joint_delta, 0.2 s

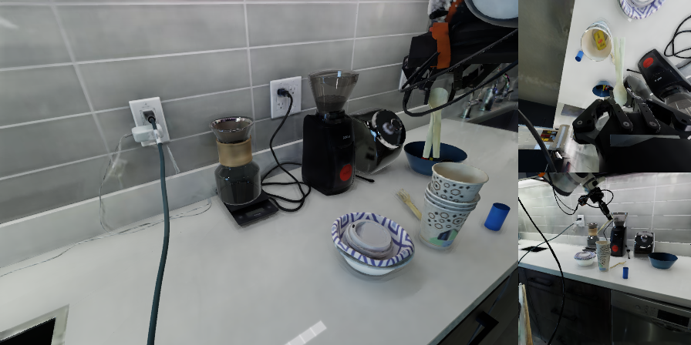R joints -3 -8 16 -125 -30 137 60, 596 77 306, 44 -27 -85, 46 89 -5, 34. Camera 85 400 429, 88 6 -47, 4 -100 -6

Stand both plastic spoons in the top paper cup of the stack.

R471414562418273484777466
